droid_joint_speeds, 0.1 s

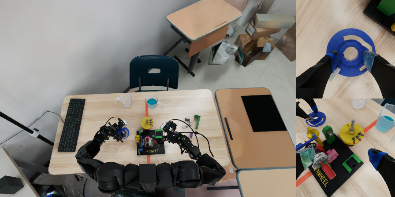R joints 6 48 -36 103 38 15 -19, 294 -68 181, 55 65 -52, 76 -65 0, 91. L joints -41 -45 70 63 -46 -31 26, 328 172 67, 27 -39 -88, -81 -58 1, 40. Camera -87 -10 1242, 50 0 -87, -3 -100 -2

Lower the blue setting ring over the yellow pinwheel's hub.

[0.00, 0.00, 0.00, 0.00, 0.00, 0.00, 0.00, 0.00, -0.45, 0.08, -0.05, 0.42, -0.38, -0.19, 0.75, 0.71]
